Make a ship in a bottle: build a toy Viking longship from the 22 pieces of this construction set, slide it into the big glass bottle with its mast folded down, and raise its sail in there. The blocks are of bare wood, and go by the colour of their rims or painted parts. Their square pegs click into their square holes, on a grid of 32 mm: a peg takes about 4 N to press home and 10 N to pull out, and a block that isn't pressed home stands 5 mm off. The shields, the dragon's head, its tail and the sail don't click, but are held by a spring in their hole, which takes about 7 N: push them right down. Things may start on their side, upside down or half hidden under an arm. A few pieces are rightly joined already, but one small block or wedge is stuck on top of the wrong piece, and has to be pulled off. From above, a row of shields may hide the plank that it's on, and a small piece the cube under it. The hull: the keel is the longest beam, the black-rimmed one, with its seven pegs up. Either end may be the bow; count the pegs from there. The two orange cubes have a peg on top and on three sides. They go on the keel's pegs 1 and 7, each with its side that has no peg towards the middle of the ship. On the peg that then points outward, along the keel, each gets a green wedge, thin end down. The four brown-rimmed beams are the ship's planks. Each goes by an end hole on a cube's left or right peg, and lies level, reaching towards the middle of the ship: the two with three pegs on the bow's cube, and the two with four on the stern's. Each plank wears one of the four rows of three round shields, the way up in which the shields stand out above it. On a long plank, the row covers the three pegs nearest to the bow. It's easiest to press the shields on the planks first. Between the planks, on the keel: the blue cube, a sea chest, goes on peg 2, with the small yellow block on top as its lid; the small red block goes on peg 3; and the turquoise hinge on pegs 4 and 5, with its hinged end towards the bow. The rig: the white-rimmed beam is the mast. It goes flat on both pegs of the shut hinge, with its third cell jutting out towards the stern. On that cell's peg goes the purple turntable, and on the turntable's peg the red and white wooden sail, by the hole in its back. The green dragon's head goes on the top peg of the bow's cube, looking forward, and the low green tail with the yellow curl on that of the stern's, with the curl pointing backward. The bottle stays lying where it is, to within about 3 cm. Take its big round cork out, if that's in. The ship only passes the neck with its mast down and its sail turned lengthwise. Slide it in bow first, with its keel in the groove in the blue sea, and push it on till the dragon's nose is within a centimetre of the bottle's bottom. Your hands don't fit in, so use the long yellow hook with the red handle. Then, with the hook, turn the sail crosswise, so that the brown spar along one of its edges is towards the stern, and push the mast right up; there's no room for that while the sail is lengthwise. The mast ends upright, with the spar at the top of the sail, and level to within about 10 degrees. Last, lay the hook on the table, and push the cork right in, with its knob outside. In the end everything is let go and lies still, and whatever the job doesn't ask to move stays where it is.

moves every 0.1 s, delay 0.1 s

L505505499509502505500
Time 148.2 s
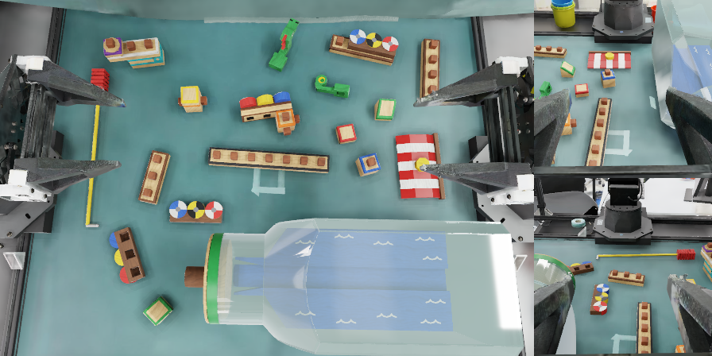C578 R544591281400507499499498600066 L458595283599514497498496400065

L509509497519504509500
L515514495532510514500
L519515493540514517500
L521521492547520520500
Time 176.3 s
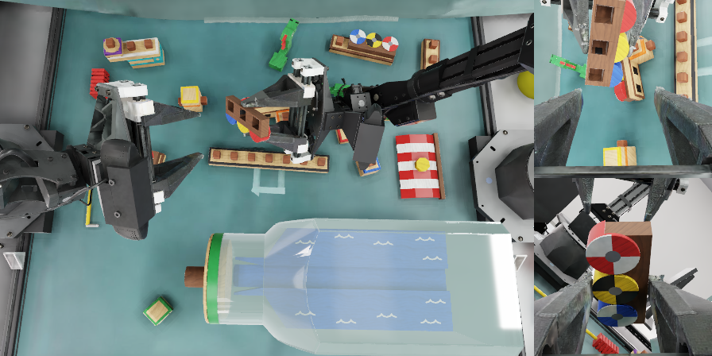C578 R495623300405477480504425565037 L478611287573558537499554416049

R519531578535528465490 L497504500
R530531578532526463490 L498503500
R545530574528522461490 L498502500
R555529568525519460490
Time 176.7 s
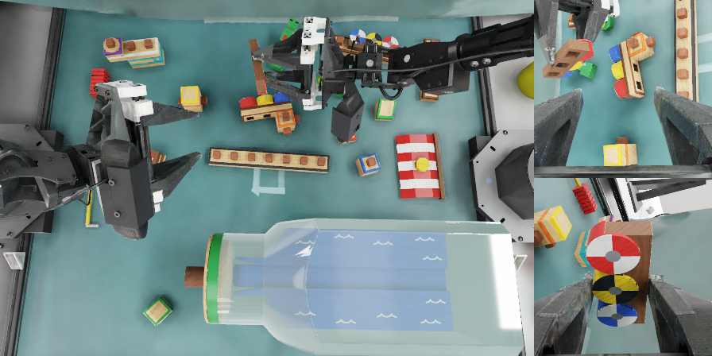C578 R500633325403521512483405528037 L477612288572559537498555416049

R566526558520516459490
R572524551516513459490
R580522539511510458490
R585520531507508458490
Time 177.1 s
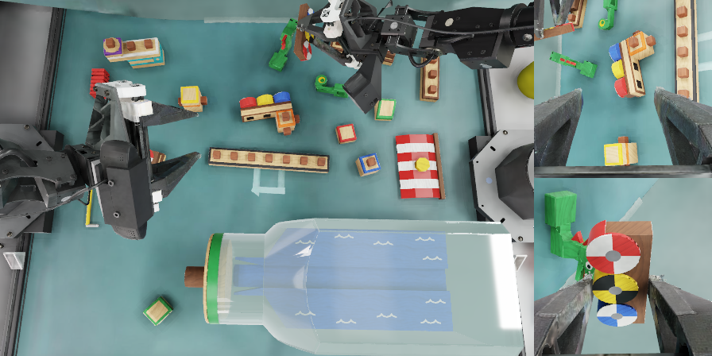C578 R522641345427557537442419510037 L477612288572559537498555417049

R586516519503505460490
R560510509500503473490
R563510501495503473490
R574509492492501469490
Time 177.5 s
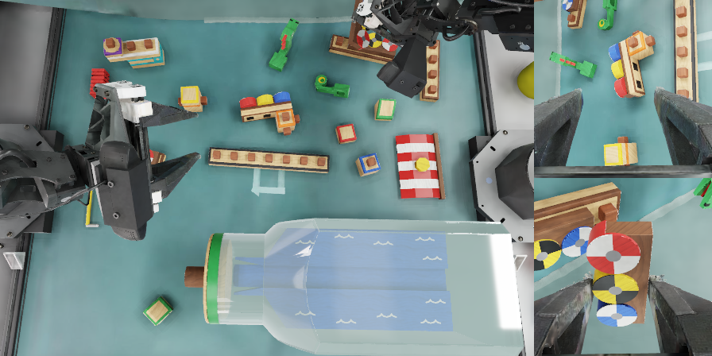C578 R547645351458579544414449509037 L477612288572559537498555417049

R587507487490500464490
R582505481487499468490
R572505475485498472490
R551515479488498480490
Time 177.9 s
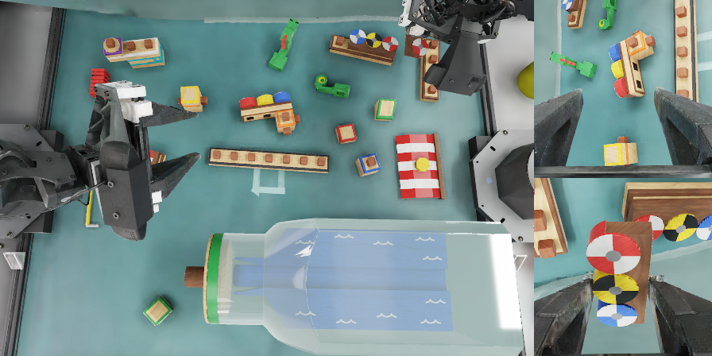C578 R575645346493594532401489511037 L477612288572559537498555417049

R534525485491499487490
R520526492495500493490
R514525496496500495490
R511521498497501496490
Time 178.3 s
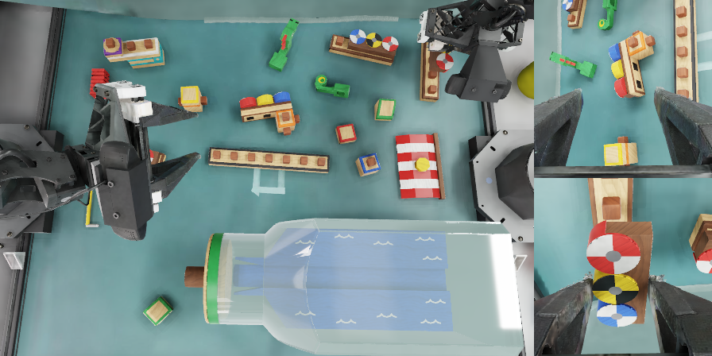C578 R582649343501596527401498511037 L477612288572559537498555417049

R510519499498502497490
R509515498498501497490
R508511497497500497490
R508510497497500496490
